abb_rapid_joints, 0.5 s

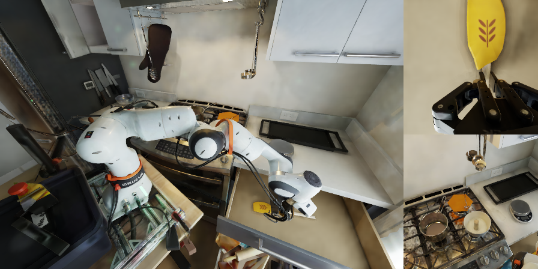R joints -39 85 -19 -51 38 128 -8, 492 -542 -159, 10 11 -99, 85 50 14, 15. Camera -74 -518 648, 58 57 -59, 69 -73 -2
MoveAbsJ [-38.8,84.8,-19.3,-50.7,38.4,128.2,-8.1], vmax, fine, tool0;
g_MoveTo 14.6;

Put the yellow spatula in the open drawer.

MoveAbsJ [-39.4,85.7,-18.9,-49.3,38.7,128.6,-8.3], vmax, fine, tool0;
g_MoveTo 0.0;
